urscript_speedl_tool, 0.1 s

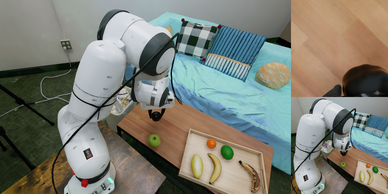R 91 812 619, 0 100 0, 99 1 14, 59. Camera 889, 2 71 70, 100 -3 0

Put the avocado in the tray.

speedl(in_tool([0.001, 0.001, -0.003, 0.00, 0.00, 0.00]), a=5)
rq_move(72)
